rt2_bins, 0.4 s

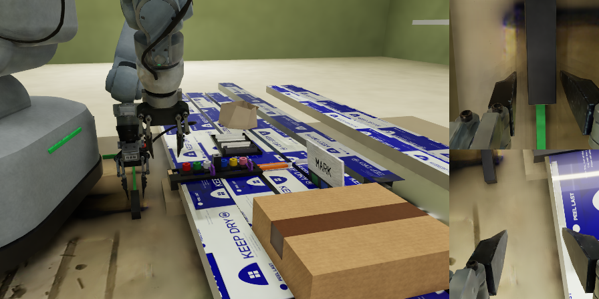R 265 -77 206, -7 36 -93, 99 17 0, 48. L 144 112 16, 6 -26 -96, -97 -25 0, 37. Camera 379 -722 448, 1 94 -34, 100 -1 0

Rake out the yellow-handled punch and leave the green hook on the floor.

0 128 128 128 128 128 128 135 128 128 128 127 128 128 145
